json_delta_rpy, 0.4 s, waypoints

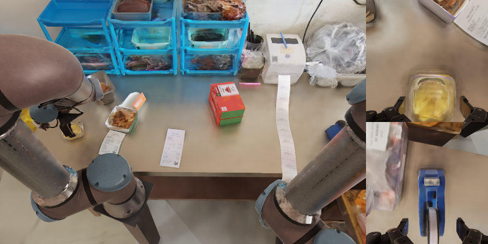R 526 -438 103, 22 13 -97, -50 87 1, 79. L 172 654 40, 0 0 -100, -73 -69 -1, 87. Camera -200 -1 852, 56 22 -80, 36 -93 -1

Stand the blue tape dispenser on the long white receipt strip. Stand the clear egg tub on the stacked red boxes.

{"right": {"position": {"x": -1.3, "y": 2.2, "z": -59.0}, "rotation": {"roll": 0.0, "pitch": 0.2, "yaw": 0.4}, "grip": 0.91}, "left": {"position": {"x": -0.6, "y": -0.7, "z": -25.2}, "rotation": {"roll": -0.1, "pitch": 0.1, "yaw": -0.1}, "grip": 1.00}}
